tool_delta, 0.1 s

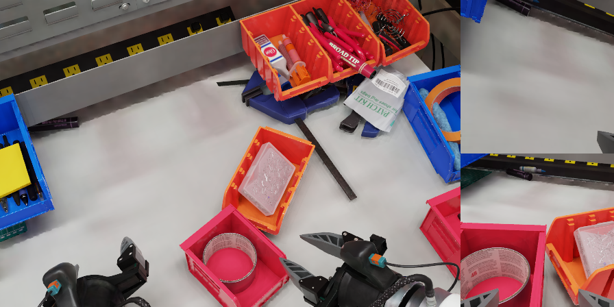R 95 738 347, -69 37 62, 67 2 74, 44. L -183 763 350, -10 49 87, 87 -39 31, 79. Camera 845, 0 82 57, 100 0 0

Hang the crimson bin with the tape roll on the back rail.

R502489499506499498499
